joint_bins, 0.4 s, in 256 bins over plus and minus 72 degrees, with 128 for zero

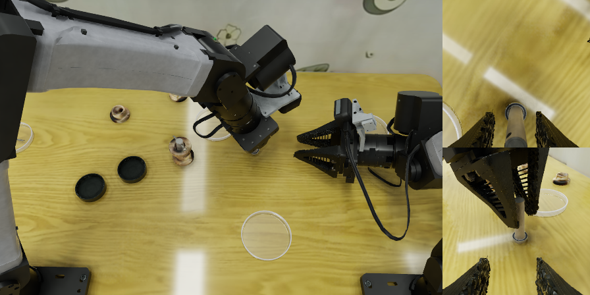R joints 4 103 17 46 -71 -34, 243 -137 53, 19 96 -22, 97 -21 -7, 36. L joints -54 113 78 -33 0 0, 268 -54 46, 22 -31 -93, -81 -58 0, 33. Camera -86 1 564, 54 2 -84, 2 -100 0

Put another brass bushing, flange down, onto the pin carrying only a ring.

128 128 129 127 128 127 101 128 128 128 128 128 128 93
